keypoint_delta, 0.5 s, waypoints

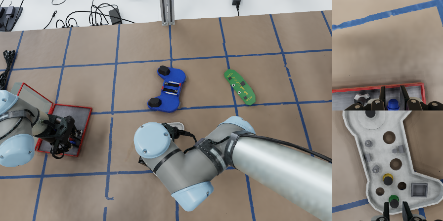R -56 764 141, 0 100 0, 98 0 -21, 21. L -379 795 241, 24 97 -5, -20 0 -98, 23. Camera 823, -5 91 42, 100 6 0

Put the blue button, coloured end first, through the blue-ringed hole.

R500500500504500500495500502 L486504502499499497501499505
